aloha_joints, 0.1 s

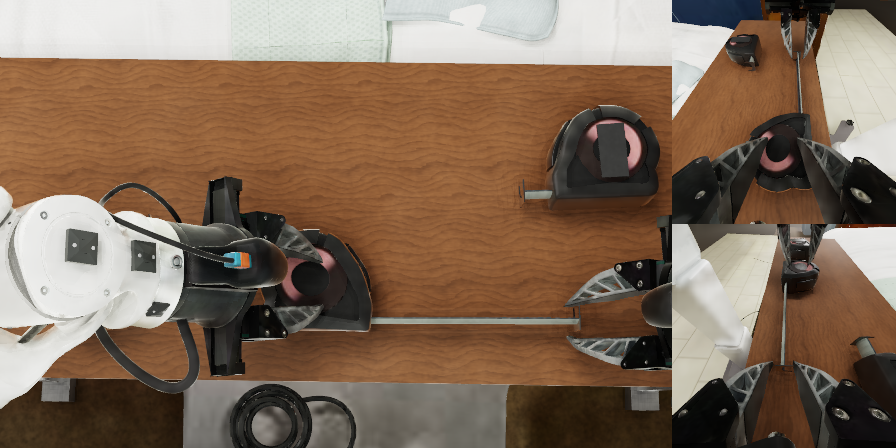R joints -89 7 49 -120 34 -10 43, 218 -200 21, -3 71 -71, 100 5 0, 32. L joints 87 -33 -62 -134 -14 41 -52, 246 36 47, 3 -67 -74, -100 -4 0, 36. Camera 142 5 860, 19 1 -98, 1 -100 -1
[1.520, -0.583, -1.082, -2.335, -0.241, 0.717, -0.906, 0.45, -1.548, 0.115, 0.852, -2.088, 0.601, -0.175, 0.754, 0.39]

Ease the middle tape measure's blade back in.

[1.522, -0.588, -1.073, -2.325, -0.232, 0.711, -0.900, 0.45, -1.551, 0.104, 0.852, -2.081, 0.593, -0.173, 0.756, 0.00]
